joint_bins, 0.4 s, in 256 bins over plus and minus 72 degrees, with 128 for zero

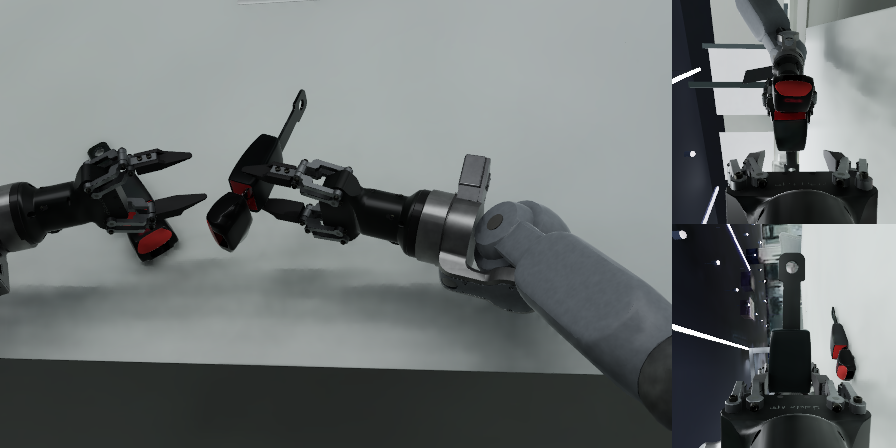R joints -28 65 -42 54 120 -40 -41, 533 67 123, 25 97 4, -6 6 -100, 51. L joints 7 -43 85 -55 44 -36 -63, 543 141 125, 29 -95 -7, -3 7 -100, 71. Camera -4 -204 862, 54 20 -82, 10 -98 -17

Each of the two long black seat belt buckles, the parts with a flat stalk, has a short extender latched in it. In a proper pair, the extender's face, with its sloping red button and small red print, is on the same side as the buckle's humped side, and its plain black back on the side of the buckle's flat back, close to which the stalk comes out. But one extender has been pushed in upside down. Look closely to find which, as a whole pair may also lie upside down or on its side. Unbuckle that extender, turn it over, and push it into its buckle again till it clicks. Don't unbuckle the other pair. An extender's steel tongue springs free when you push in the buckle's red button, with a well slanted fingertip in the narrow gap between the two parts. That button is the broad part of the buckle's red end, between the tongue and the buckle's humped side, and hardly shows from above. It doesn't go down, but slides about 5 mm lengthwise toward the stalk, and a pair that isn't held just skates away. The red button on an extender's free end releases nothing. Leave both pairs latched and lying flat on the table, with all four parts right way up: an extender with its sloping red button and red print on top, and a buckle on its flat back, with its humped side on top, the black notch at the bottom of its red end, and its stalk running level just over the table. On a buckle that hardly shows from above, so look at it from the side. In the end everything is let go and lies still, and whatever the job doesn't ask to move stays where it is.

130 129 124 125 128 129 123 26 128 128 129 128 128 128 128 179
